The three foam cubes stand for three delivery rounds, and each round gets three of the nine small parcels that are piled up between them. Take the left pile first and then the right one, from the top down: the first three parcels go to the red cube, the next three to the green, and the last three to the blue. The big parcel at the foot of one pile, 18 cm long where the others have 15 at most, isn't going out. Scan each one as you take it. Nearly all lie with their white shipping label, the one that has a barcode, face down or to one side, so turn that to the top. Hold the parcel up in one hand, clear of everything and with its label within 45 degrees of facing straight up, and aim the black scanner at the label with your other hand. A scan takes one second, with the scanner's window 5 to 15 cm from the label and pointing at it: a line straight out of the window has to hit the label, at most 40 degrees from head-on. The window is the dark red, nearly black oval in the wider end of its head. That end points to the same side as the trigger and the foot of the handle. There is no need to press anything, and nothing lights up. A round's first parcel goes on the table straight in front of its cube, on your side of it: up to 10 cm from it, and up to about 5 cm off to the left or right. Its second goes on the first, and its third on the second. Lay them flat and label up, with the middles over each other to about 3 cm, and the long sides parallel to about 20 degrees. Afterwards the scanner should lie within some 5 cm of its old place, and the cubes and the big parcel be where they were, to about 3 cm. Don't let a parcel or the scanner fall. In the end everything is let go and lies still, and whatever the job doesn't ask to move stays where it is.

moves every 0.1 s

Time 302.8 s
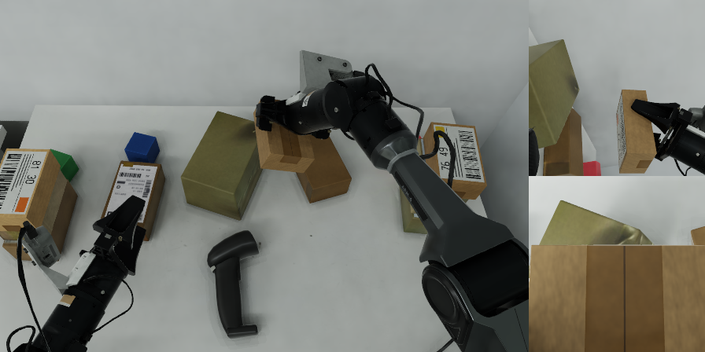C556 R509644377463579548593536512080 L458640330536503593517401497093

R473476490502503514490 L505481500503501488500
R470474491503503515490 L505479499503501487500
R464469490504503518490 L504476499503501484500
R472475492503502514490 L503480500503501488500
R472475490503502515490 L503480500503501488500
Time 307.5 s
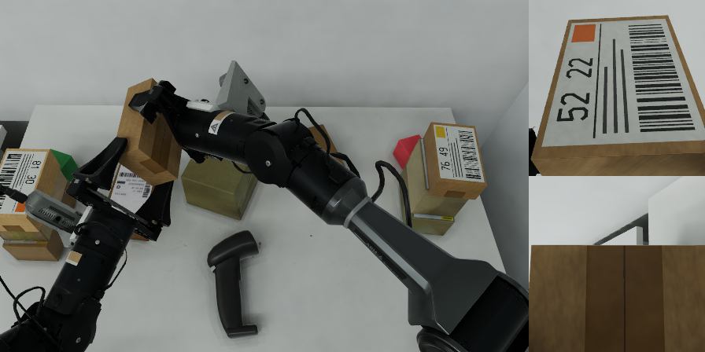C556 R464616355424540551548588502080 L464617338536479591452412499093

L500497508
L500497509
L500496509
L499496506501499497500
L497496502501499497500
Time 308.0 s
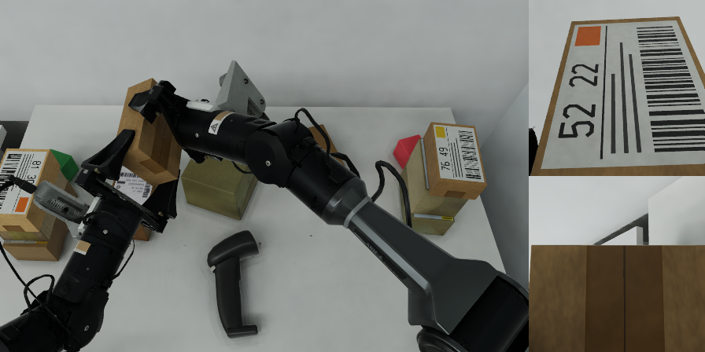C556 R464616355424540552548588502080 L466617342537480591452412500093

L496496500501499497500
L495495500502499497500
L495495500502499498500
L495495500502499498500
L496496500
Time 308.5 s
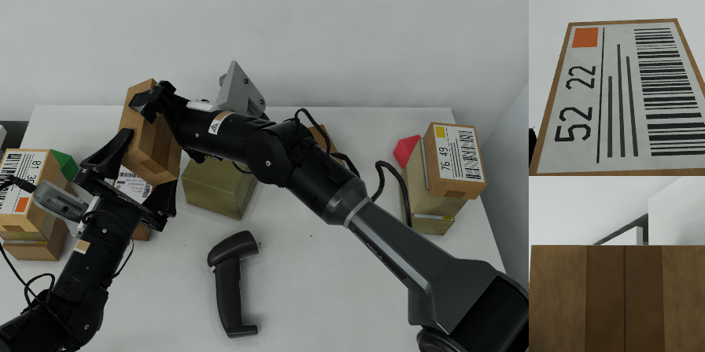C556 R464616355424540551548588502080 L466617342536479591452412499093

L497496499
L498498499
hold
hold
hold
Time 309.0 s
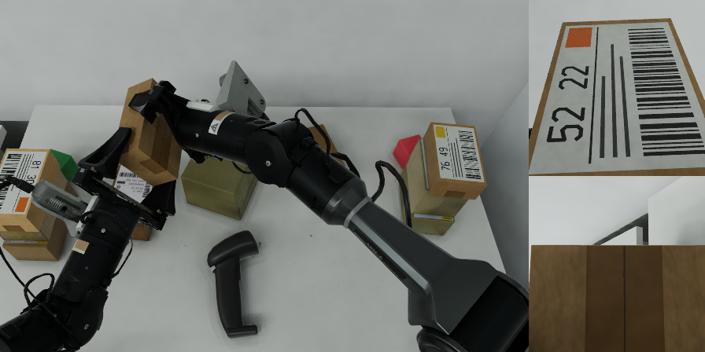C556 R464616355424540551548588502080 L465616342536478591451413498093

hold
L499500500499500499460
L499500500500500499460
L499500500499500500460
L499500500500499500460
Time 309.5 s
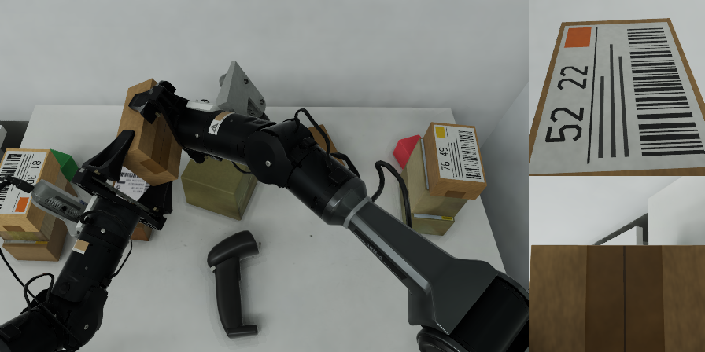C556 R464616355424540551548588502080 L465616342536478591451413498080

L499500500500500500460
R501500500500500500515
R501500500500500500515
R501500500500500500513
hold
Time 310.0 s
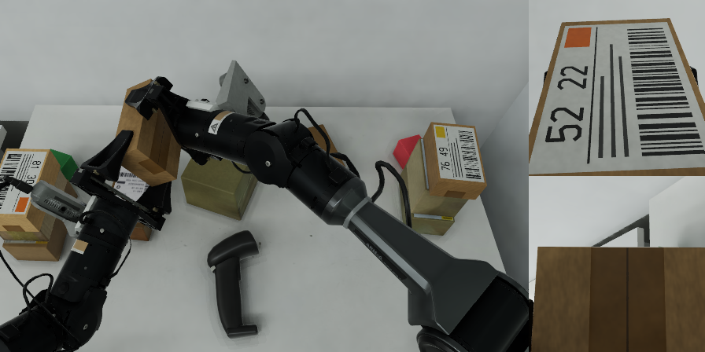C556 R464616356424540552548588502093 L465616342535478591450413498080

hold
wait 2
R509500495499499498500
R517498490
R527494484
R533489480499500498500
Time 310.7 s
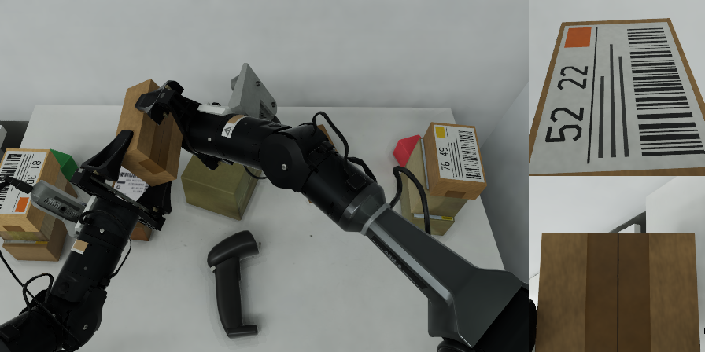C556 R467614353424541551548588502093 L465616342535478591450413498080

R525492484
R524499483499499496500
R526507481498499493500
R527520477497498488500 L499502500501499503490
R526529475497497485500 L497504501502498506490
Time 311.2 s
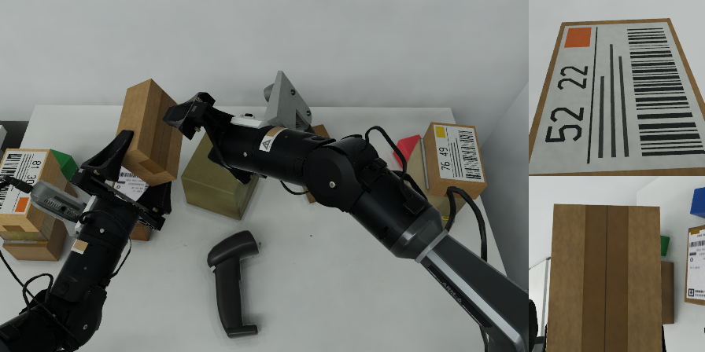C556 R480611343426545550553585503093 L465616342536478591452413498080

R523534477497497484500 L497505501502497508490
R521539478497497483500 L495507501503497510490
R520542478496496483500 L494509501503497512490
R519542478496496483500 L494510502503497513490
R516545478495496482500 L494511501504497514490
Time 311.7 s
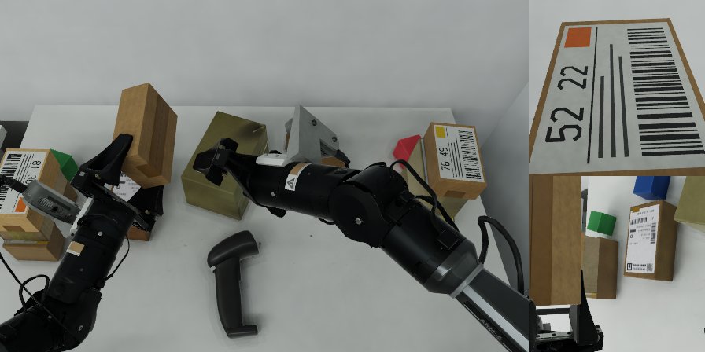C556 R490622333434558547568573504093 L463619342536480591465407493080

R514548477495496481500 L494511502504496515490
R512549478495497481500 L493512502503496515490
R511551479495497481485 L493513502503496515490
R510552479495497480485 L493515502503497515490
R509552480495497480492 L493515502502497515490
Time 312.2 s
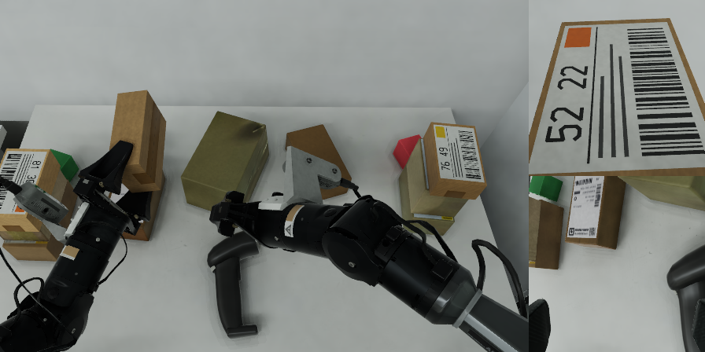C556 R494636324445572542581558507080 L460623342536484592485402488080

R508553480496497479500 L493515502502497516490
R508554481497497478500 L493516502502497516490
R508552483497497478500 L493517502502497515490
R505555486497497475500 L492519502502496517490
R503560488498498472500 L490521502502496519490
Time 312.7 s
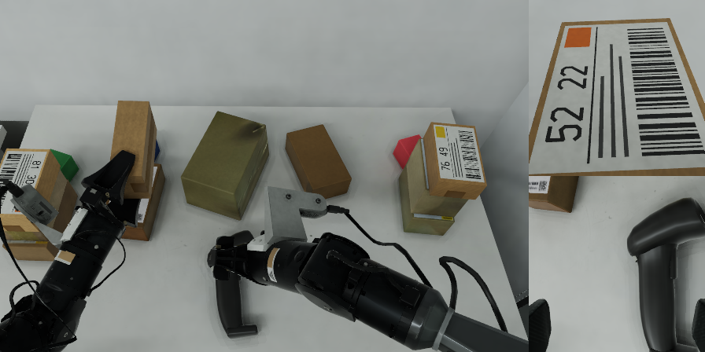C556 R494649315458582538591540512079 L457628342537489592508402485080

R505550493498499477500 L492515502502497514490
R502548497500500475500 L492516501502497515490
R498550500501501472500 L490518500502497517490
R495552501503502470500 L488523499502497520490
R496549502505503471500 L488525499502497521490
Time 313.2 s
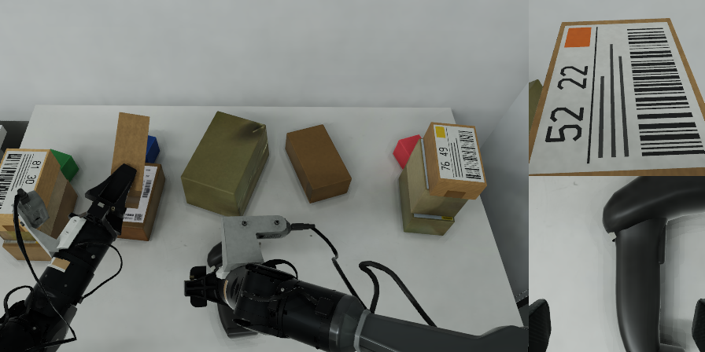C556 R489663312476589538597520514079 L453634341537494593530406483080

R504535504504503478515 L488525498502498522490
R511522505503503484515 L488524497502498522490
R517514506503503487508 L491517499501498515490
R518512506502503488500 L492516499500498512490
R518512506502503488500 L492515499500498511490
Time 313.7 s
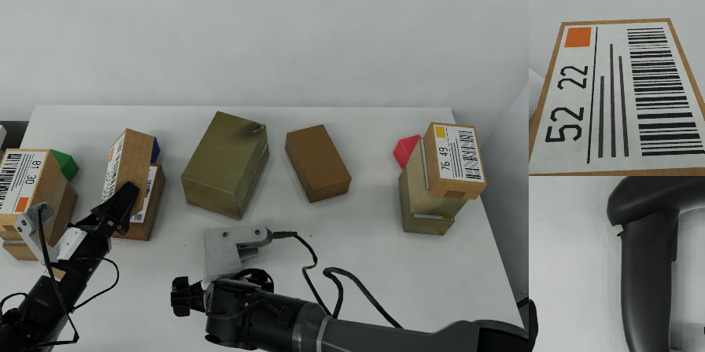C556 R486669311485590540598510514093 L450641339538503592555419480080

R518512506502502488500 L491516499500498511490
R516510505502502490500 L492515499500498509490
R511506503501501493500 L492513499499498507490
R508503501501501495500 L493512500499498506490
R505502500 L493512500499498506490
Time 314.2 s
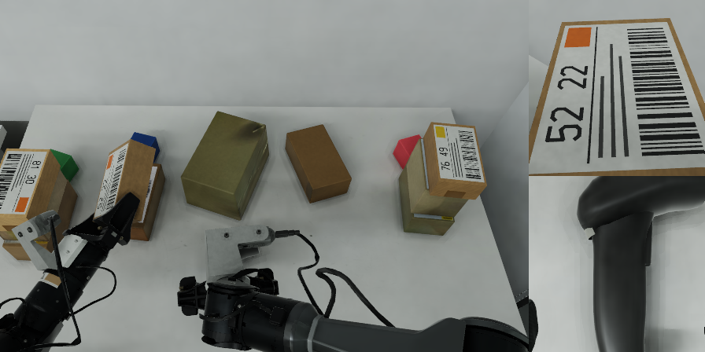C556 R489671313493591542599502513093 L449645338538507592564426479080

R503501500 L492512499499498507490
L492511500499498505490
L494508501499498503490
L495506502
L495505502
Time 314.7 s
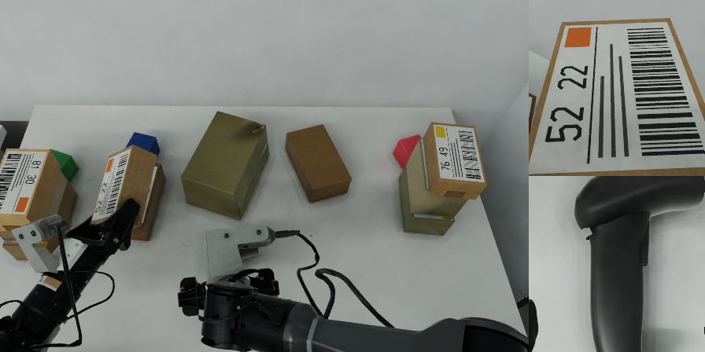C556 R490671313494590542599501513093 L448647337539509592569432477080

L495505502499497499490
L495505502499497498490
L495503502499497498490
L496501502
L498500501
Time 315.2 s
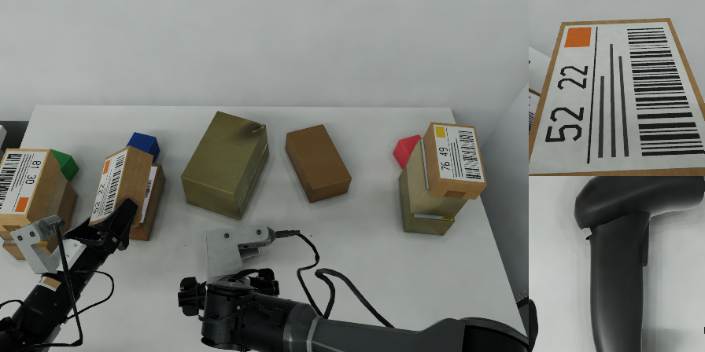C556 R490671313494590542599501513093 L447648338537510592569431480080

hold
hold
hold
hold
hold
hold
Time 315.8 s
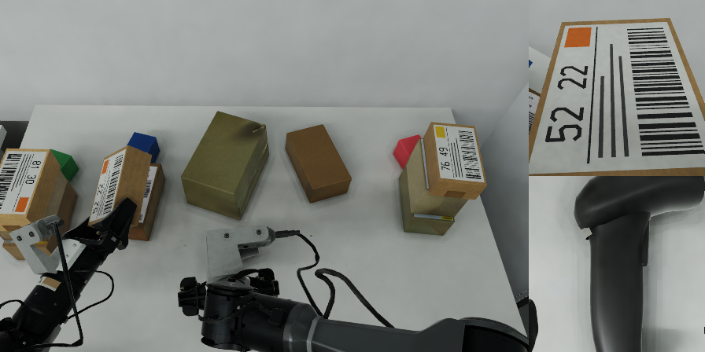C556 R490671313494590542599501513093 L446648338536510593569431481080

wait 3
R500510507
R500520514499501501500
R500529518
R498532520
R497528518
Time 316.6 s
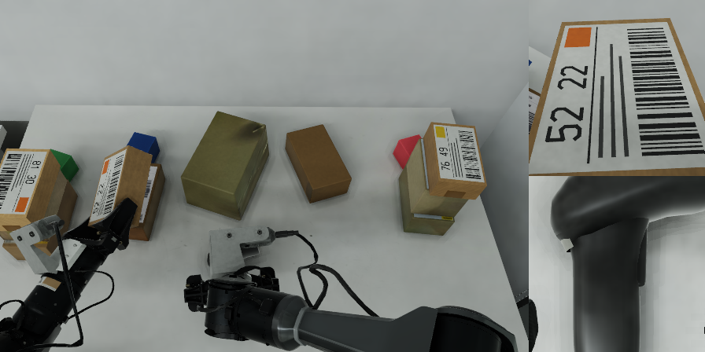C556 R491680317496591541599499512093 L447648338536510593569431480080

R496523516
R496517513
R497513511
R498507507
R498502505
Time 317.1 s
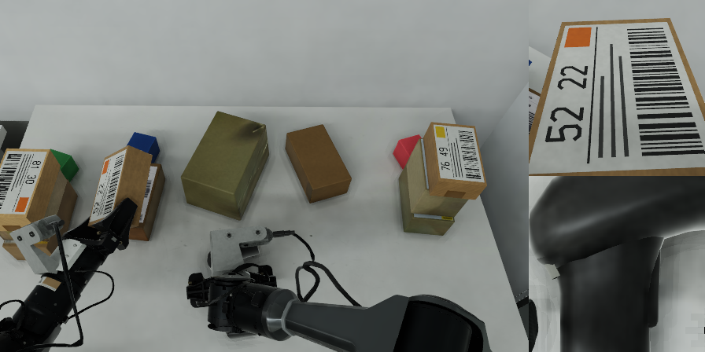C556 R490689321496591542599499512093 L447648338536510593569431480080

R498499503500501502460
R499498503500501502460
R499497503500501502460
R499497503500501502460
R499497503500501502460
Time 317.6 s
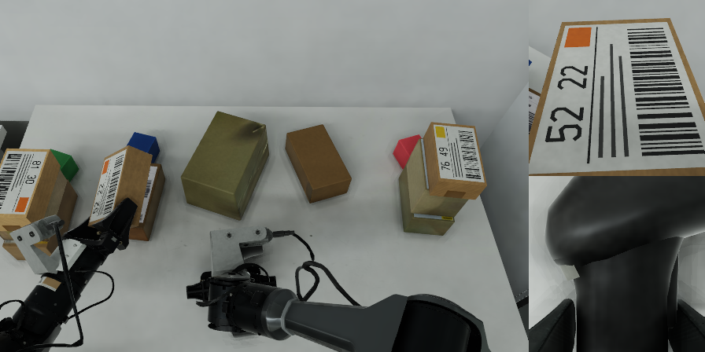C556 R490689321496591542599499512053 L447648338536510593569431480080

R499497502500501502460
R499497501500500502460
R497486500
R497476500
R496462499500500503490
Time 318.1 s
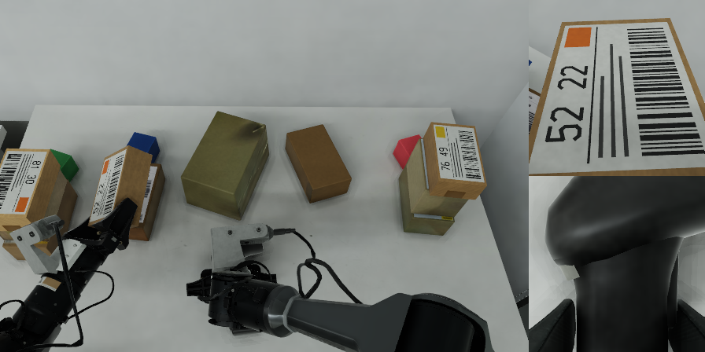C556 R490687322495591541599501512053 L447648338536510593569431480080

R494451500501500504490
R495456500501500504490
R491456499500500508490 L498498502502500502490
R487456498498501512490 L497495503503499504490
R483452498497502515490 L496493504505499506490
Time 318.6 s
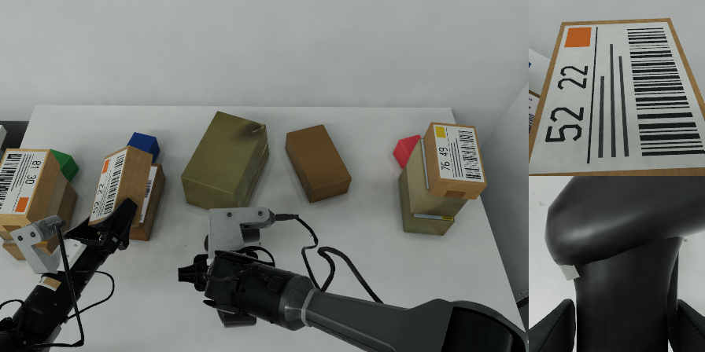C556 R488673321489591540599507510053 L447648338536509593570432480080

R486461498498501512490 L497494504504499505490
R486460499498501513490 L496491505506498506490
R486456499498501515490 L495489507508498508490
R484450499498501518490 L493487508509497510490
R484445500498501520490 L499490507508500511490
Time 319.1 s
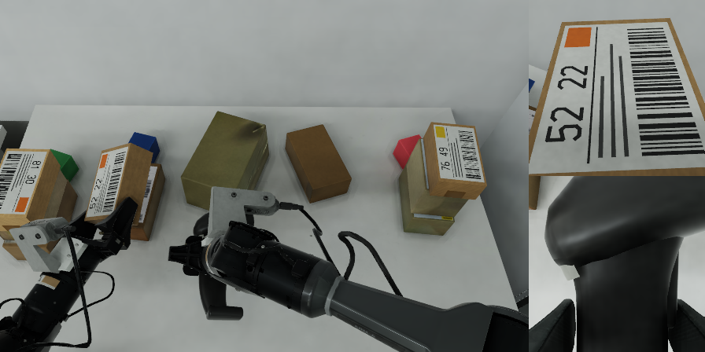C556 R483658321475590535597526503053 L446647339535507593578442475080

R485444501498501520490 L505493506507502511490
R486444502498501520490 L509496505506504511490
R487443502499501521490 L516502502504508510490
R487441501499501522490 L522506499502512509490
R487442501499501522490 L525509497501513508490
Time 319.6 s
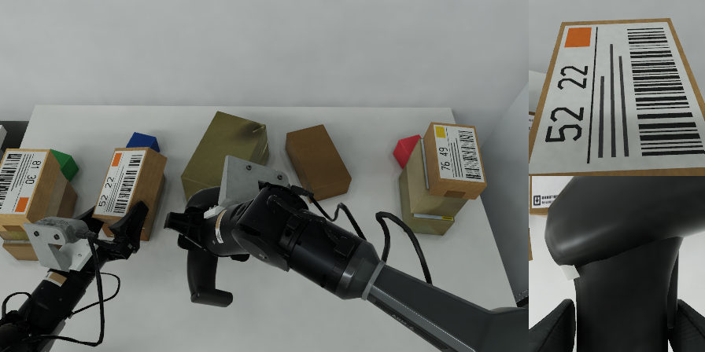C556 R481641321458585531589545496053 L450649339542509590582454467080

R487440499498501523490 L528511494499515507490
R487439498497500524490 L529513493498515505490
R487443498498499523490 L527512493498514504490
R486441496498498524490 L531509492500514505490
R485438495497498526490 L535506492502515506490
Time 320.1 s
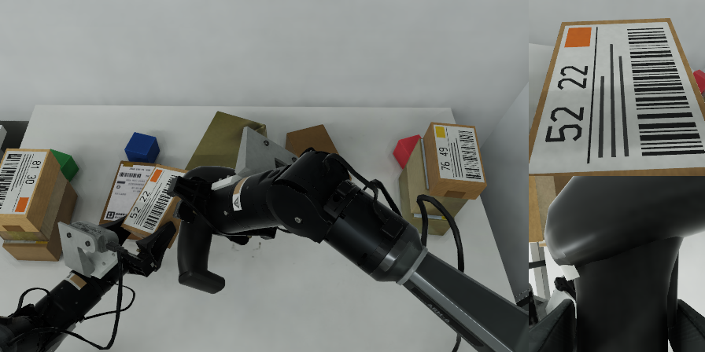C556 R480627321444578527579560490053 L460656336556516581578458454080

R486444495497498523490 L531503494503513505490
R485445494498498522490 L533495498507510505490
R486446493498498522490 L537487502510508506490
R487450493499498521490 L534484504511506505490
R488458495501498517490 L532480505512502504490
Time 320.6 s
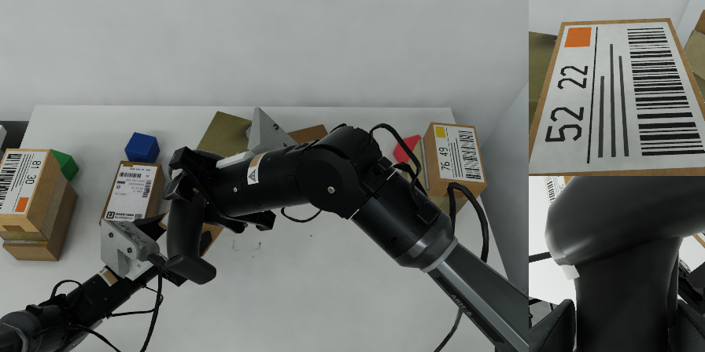C556 R478614320430569521567573485053 L475655334568515572572469438080

R489467497502499514490 L530480504511500503490
R490472498503499511490 L527479504511499502490
R490474498503499511490 L521481504509499502490
R490474498503499511490 L518483502507499501490
R490474499503499511490 L515485500505499501490
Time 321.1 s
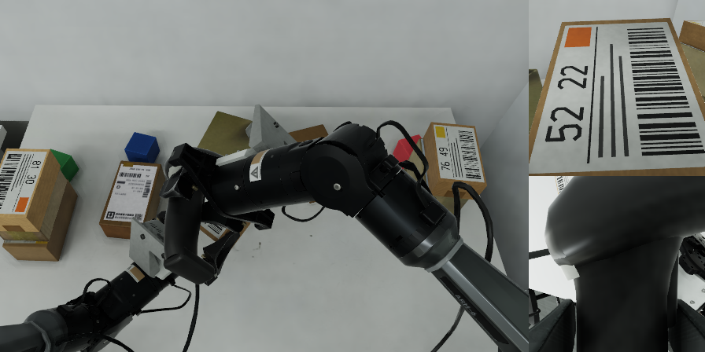C556 R477611319427565520564576485053 L487649334569508572572481433080

R491477500503500510490 L513486500504499500490
R494483501502501507490 L511487500504500500490
R497491501501501504490 L510487500504500499490
R498496500 L509487499504500499490
L509487499503500499490
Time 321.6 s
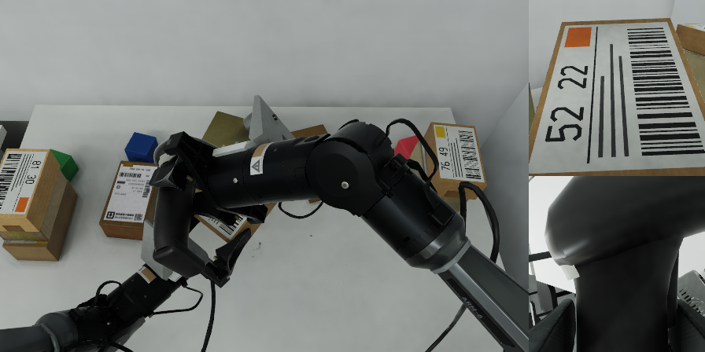C556 R476606319423560521558580487053 L491648333568507573573484433080

L509487499504500499490
L508488500503501499490
L505489500
L503489501
L503490500
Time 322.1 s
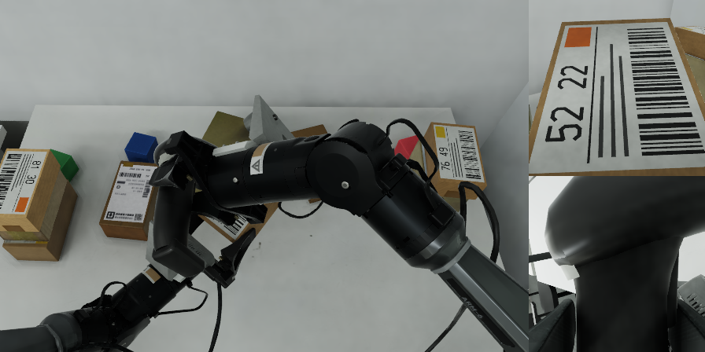C556 R476606319422559521558580486053 L492647333568506573573486433080

L503490500
L503490500
L502491500
L501493499
L501495498
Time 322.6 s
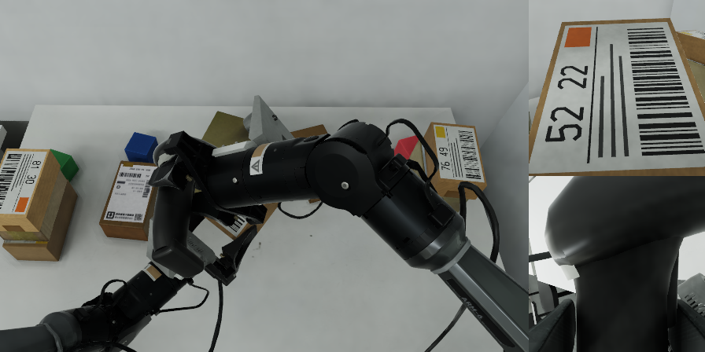C556 R475606319422559521558580486053 L493645333568505573573486433080

L501497499
L500498499
hold
hold
hold
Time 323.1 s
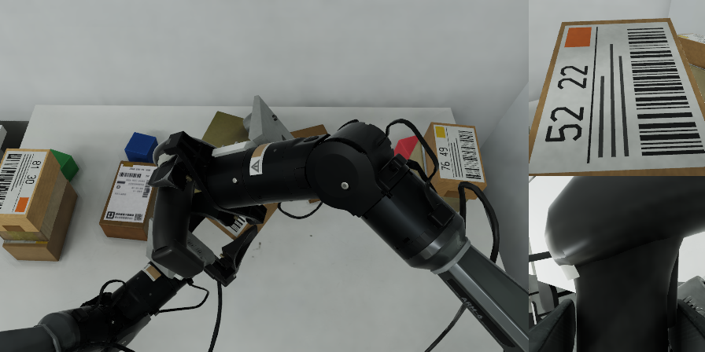C556 R475606319422559521558580486053 L493644333569504572572486432080

hold
R512504508503501496490 L489502508500495502490
R524507516505503492490 L478502515500491504490
R536509522507504489490 L467503521499487506490
R543513523508505486490 L460505525498485507490
R544515522507505486490 L459507525498485507490
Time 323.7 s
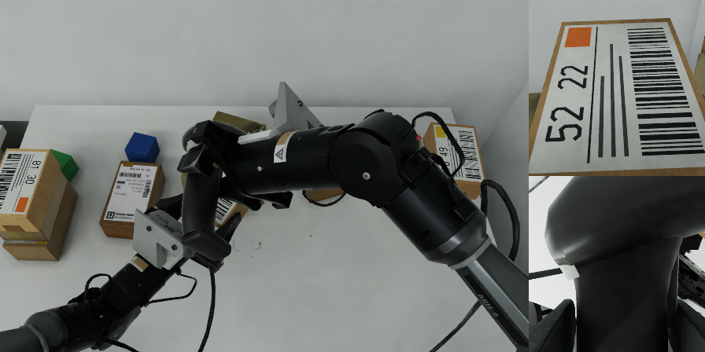C556 R485606325428563530563577489053 L485644339560508579580490441080

R540523519506505484490 L458508525497484507490
R537529517506506483490 L457507525496484506490
R534533516505506483490 L458506524496484506490
R527540512505505482490 L458507524495484505490
R520545510505504482490 L458507524494484505490
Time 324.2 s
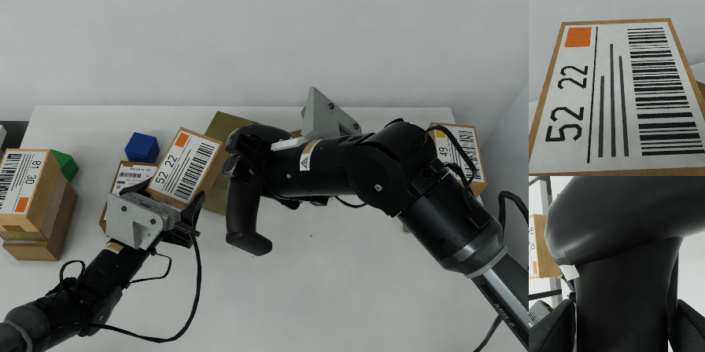C556 R497616330444573539576564490053 L469647347542517589591494458080

R515547508505503482490 L458508523494485505490
R509549505504501482490 L459512519493486505490
R505549503503500482490 L459516516492486505490
R502550502502499481490 L459519514491487505490
R503540504501500484490 L470514510494491504490
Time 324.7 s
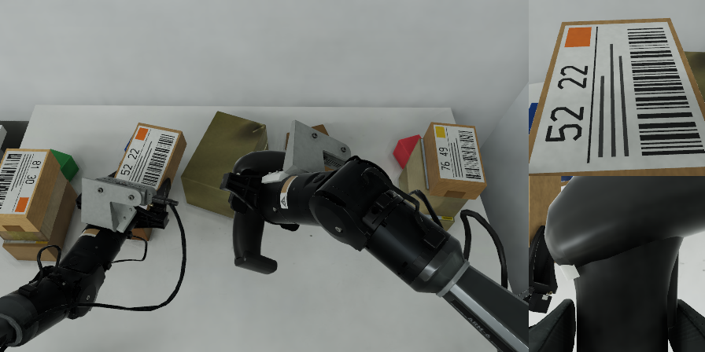C556 R497632330458580542587549493053 L453651354524528593597497476080

R502543503500499483490 L473517507493491503490
R502547501500498481490 L471522506492491504490
R502553499501497479490 L467528506490490505490
R504542500501498483490 L475523504492492504490
R505542500501497482490 L483523503494495502490
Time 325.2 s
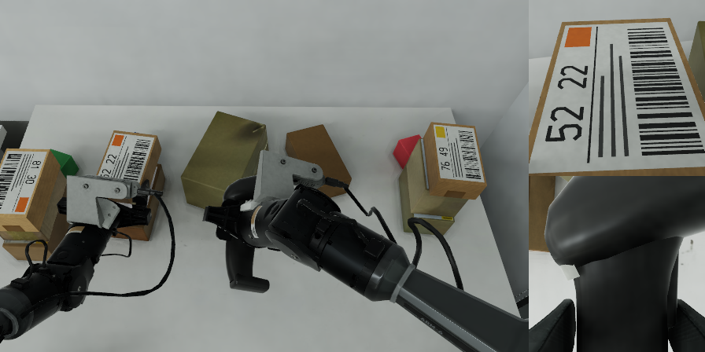C556 R494646327469586540594535496053 L443657355513536592599499486080

R505544498502496480490 L488525502496496501490
R505550496502495477490 L489528502496497501490
R507554495503495476490 L491527500497498501490
R508553494504495475490 L494526499
R510550495505494476490 L496524498
